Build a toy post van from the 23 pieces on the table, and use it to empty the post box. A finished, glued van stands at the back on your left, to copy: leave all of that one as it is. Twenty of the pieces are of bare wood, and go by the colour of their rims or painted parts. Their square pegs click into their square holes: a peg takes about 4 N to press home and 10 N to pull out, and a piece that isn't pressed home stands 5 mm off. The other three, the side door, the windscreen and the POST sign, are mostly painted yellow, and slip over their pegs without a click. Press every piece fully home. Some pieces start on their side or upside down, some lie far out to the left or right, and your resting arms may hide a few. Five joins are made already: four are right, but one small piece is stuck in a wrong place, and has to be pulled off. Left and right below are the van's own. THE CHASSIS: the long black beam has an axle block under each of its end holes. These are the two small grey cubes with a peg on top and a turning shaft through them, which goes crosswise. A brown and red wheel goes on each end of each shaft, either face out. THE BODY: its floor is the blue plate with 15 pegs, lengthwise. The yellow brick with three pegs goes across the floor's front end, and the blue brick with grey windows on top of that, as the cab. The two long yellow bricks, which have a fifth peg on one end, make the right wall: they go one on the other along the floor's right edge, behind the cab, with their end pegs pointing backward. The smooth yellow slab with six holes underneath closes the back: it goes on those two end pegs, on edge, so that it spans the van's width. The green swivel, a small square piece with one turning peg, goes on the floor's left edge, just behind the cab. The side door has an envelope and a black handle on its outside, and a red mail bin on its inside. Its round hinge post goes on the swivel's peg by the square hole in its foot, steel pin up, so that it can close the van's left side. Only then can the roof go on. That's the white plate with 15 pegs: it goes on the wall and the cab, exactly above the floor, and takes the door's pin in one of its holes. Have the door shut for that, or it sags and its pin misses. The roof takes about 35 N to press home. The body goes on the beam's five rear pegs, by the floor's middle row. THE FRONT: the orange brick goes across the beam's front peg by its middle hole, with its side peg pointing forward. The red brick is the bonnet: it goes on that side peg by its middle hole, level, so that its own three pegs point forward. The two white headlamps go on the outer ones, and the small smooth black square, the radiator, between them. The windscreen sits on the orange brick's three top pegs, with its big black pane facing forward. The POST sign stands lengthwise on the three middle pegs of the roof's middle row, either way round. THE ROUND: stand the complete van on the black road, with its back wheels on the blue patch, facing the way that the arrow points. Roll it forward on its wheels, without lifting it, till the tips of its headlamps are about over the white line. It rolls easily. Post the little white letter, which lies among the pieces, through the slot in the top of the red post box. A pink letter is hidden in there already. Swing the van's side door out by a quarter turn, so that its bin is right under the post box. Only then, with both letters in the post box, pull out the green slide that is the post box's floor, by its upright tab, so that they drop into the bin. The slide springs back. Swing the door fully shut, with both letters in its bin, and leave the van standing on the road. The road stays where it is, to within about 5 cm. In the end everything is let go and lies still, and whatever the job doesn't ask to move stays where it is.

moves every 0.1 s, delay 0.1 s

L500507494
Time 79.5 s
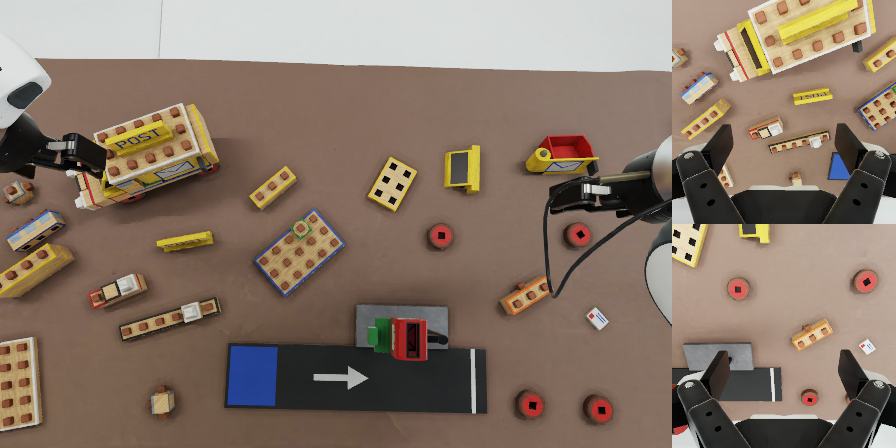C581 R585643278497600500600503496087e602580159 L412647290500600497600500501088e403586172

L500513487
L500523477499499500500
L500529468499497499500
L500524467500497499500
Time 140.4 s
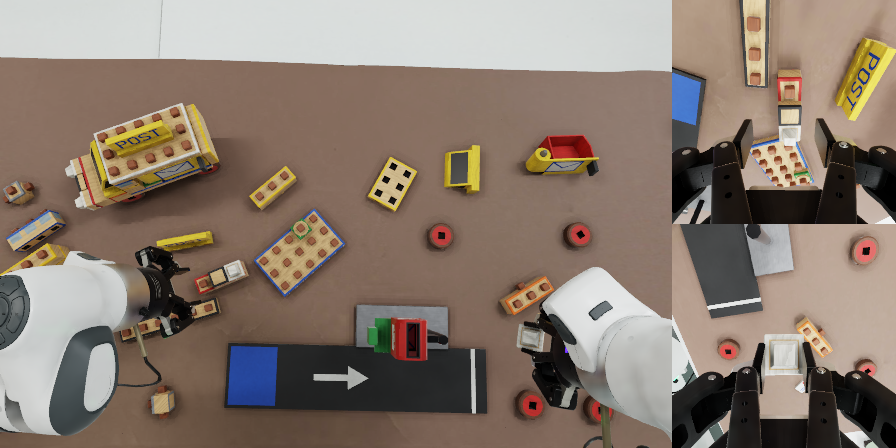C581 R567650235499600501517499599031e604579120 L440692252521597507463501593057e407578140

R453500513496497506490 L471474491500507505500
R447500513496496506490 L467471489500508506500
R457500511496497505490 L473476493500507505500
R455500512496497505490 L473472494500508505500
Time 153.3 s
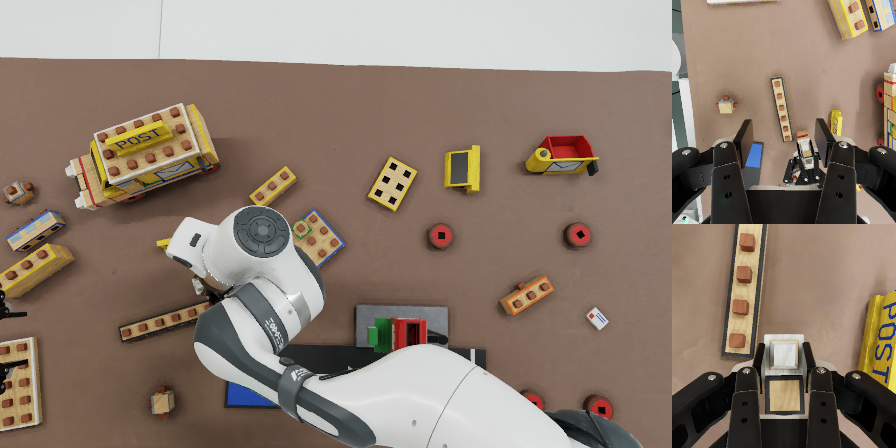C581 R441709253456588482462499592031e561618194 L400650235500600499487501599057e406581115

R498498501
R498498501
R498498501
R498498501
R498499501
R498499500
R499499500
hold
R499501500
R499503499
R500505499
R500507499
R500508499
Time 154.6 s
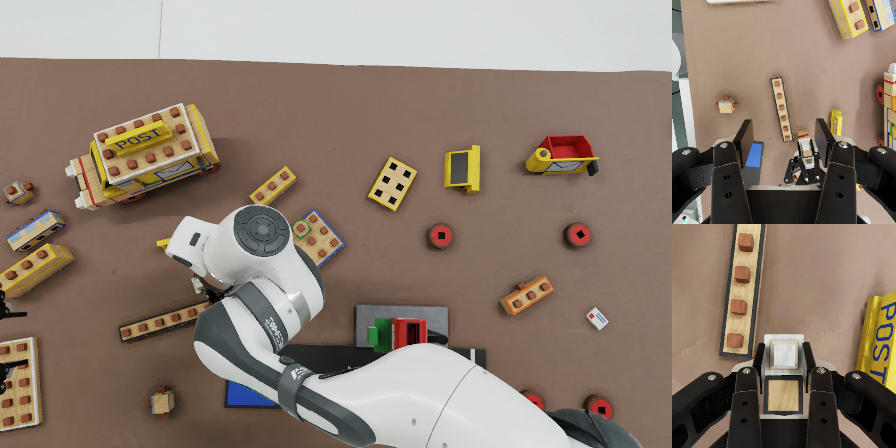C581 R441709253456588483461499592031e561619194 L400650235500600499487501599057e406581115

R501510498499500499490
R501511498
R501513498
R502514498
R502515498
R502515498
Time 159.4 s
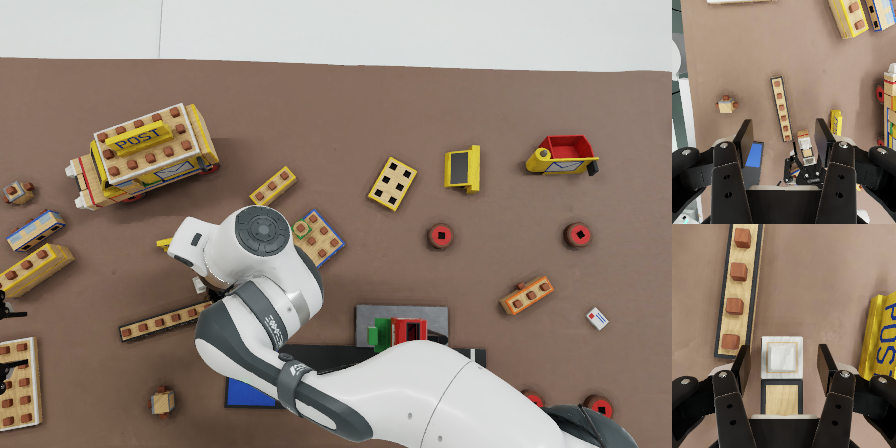C581 R441712253456588482461499592057e561620195 L400650235500600499487501599057e406581115

R502501498
R502501498
R502500499
R501500499
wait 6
R504492502
R508484504
R516471507
R522460509
R530461513501498499530
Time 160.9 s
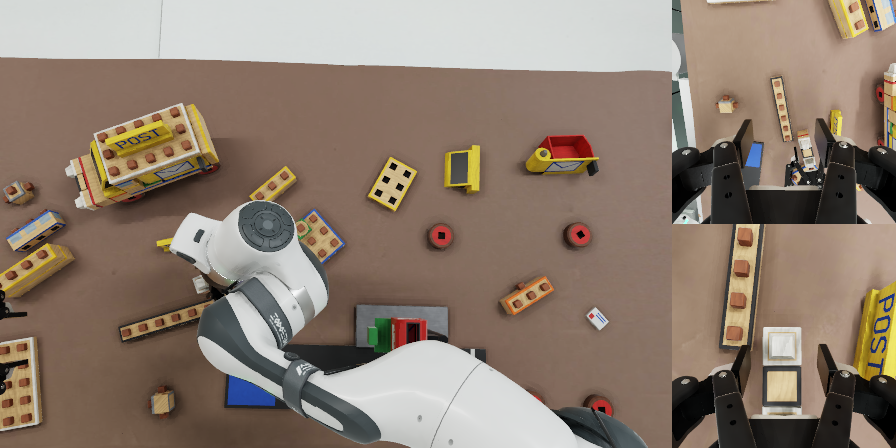C581 R443707255456588482462499592057e563617194 L400650235500600499487501599057e406581115

R535466515503497499530
R536474516503495498529
R537482518504493498517
R538487519505492497505
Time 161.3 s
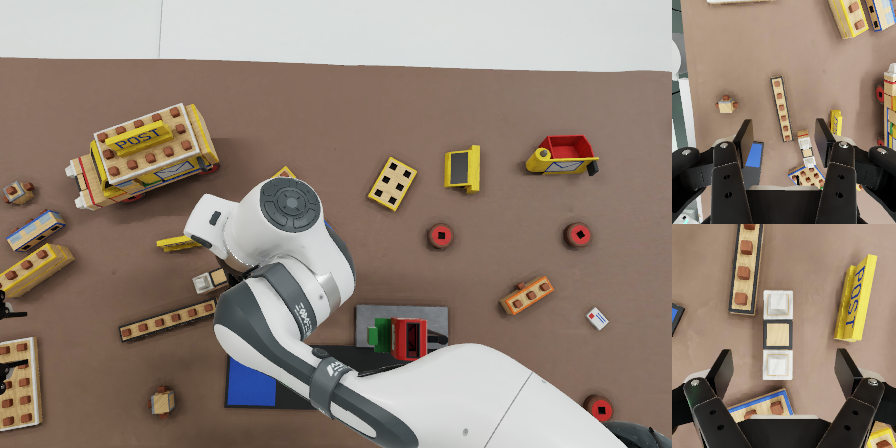C581 R454696260458589483461499592084e568611193 L400650235500600499487501599057e406581115

R537490521506491497500
R538492522506490497500
R539493522506489496500
R539494523507489496500
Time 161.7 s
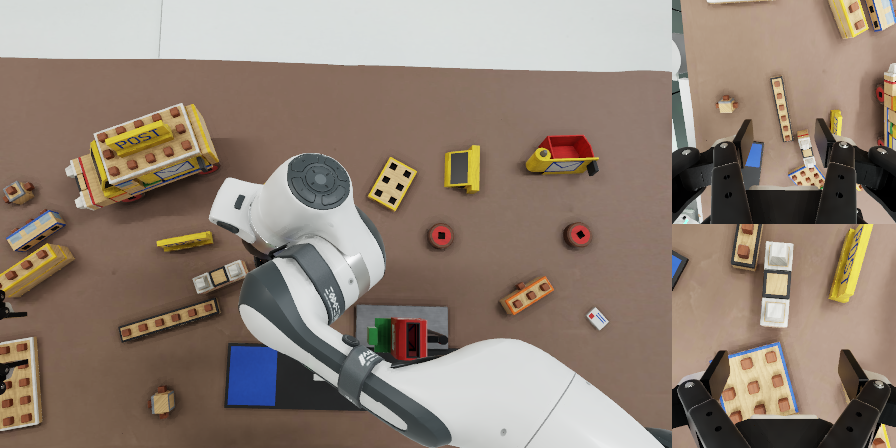C581 R467692268464592485453496588087e574607193 L400650235500600499487501599057e406581115

R539495524507489496500
R540496525507488495500
R540497524507488495500
R540498525507488495500
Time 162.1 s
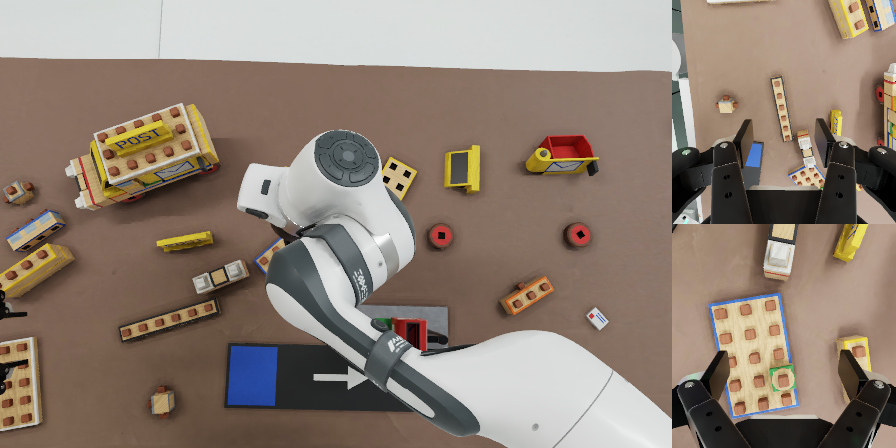C581 R479691274469594487446494584087e577606194 L400650235500600499487501599057e406581115

R539498526507487495500
R539499526507487494500
R538500526506487494500
R538500527506487494500
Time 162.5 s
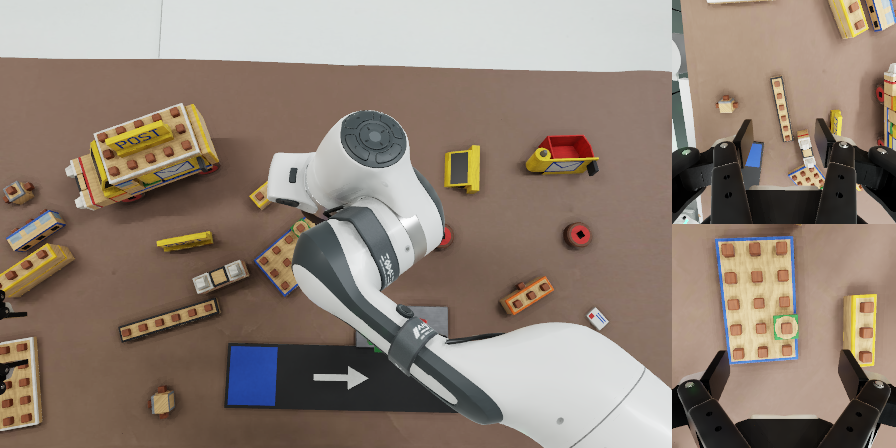C581 R492691281477597490437493577087e580605194 L400650235500600499487501599057e406581115

R537500527506487495500
R536501529505487495500
R537503529505487494500
R536504529505487494500
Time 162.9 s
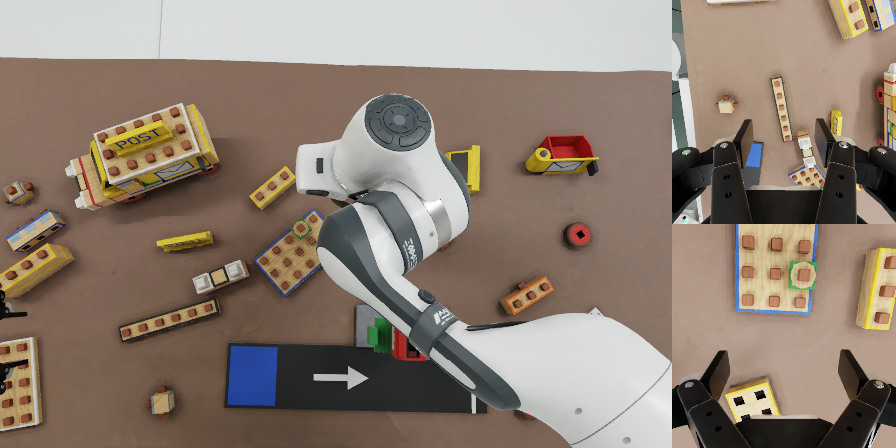C581 R507692289486599494427494569087e583604195 L400650235500600499487501599057e406581115

R534507529504487495500
R533511529504487495500
R532514530503488496500
R530520530503488496500
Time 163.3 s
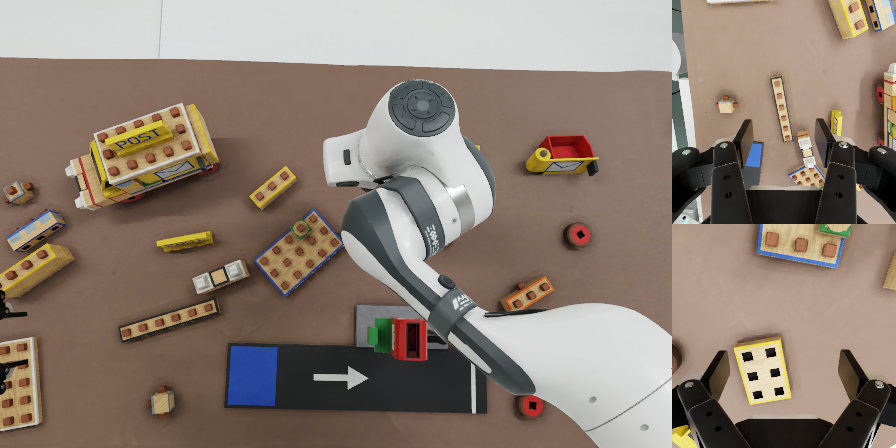C581 R519694295493600497421497561087e585605196 L400650235500600499487501599057e406581115

R529525530503489496500
R527527531503489497500
R515521526502492499500
R510521524502493500500
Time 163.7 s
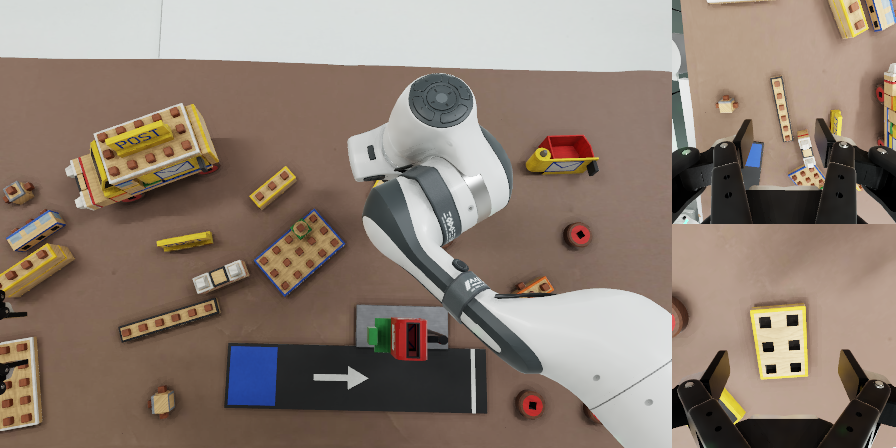C581 R530699300499600497416501555087e587606198 L400650235500600499487501599057e406581115

R506521523503494500500
R505522523503494500500
R505522521503494500500
R503519519502495501500
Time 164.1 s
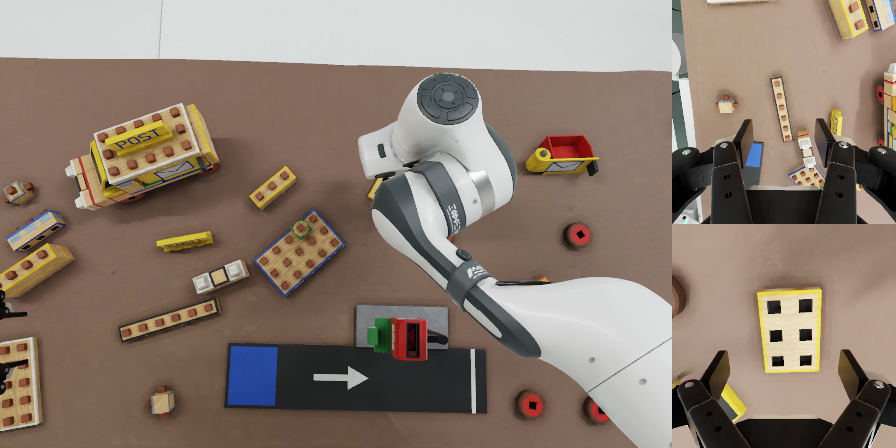C581 R534704303501600498415502552087e588609200 L400650235500600499487501599057e406581115

R499517518502496501500
R497515516502496501500
R495514515502496501500
R494514515502496502500
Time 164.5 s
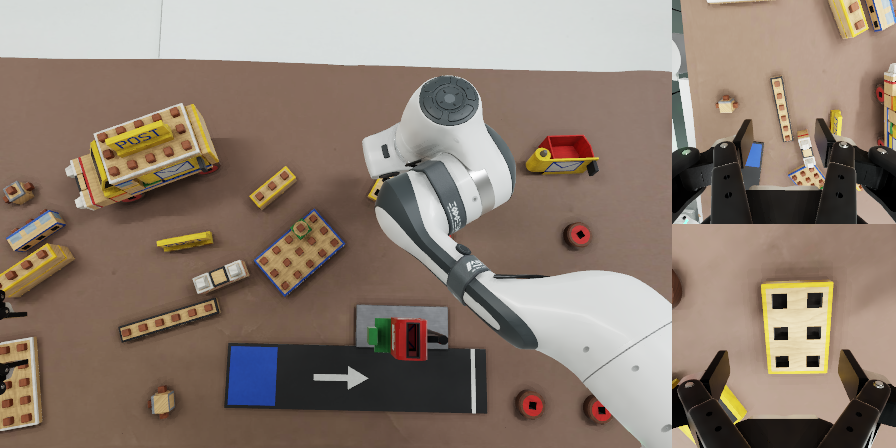C581 R536708304502600497414503551087e588610202 L400650235500600499487501599057e406581115

R494515515502496502500
R495515515503497502500
R495513515503497502500
R495510513502497501500
